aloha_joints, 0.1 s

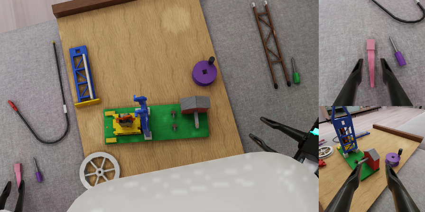R joints -42 -81 99 -21 57 -10 -41, 207 -183 152, 71 66 -25, 68 -73 0, 32. L joints 7 29 15 34 -14 -34 -9, 202 334 7, 81 -12 -57, -11 -99 5, 23. Camera 163 17 781, 19 -4 -98, -20 -98 0
[0.127, 0.504, 0.269, 0.590, -0.249, -0.591, -0.151, 0.62, -0.727, -1.420, 1.723, -0.366, 0.987, -0.168, -0.717, 0.86]

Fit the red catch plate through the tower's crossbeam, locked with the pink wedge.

[0.096, 0.574, 0.138, 0.685, -0.319, -0.575, -0.250, 0.61, -0.727, -1.420, 1.723, -0.366, 0.987, -0.168, -0.717, 0.86]
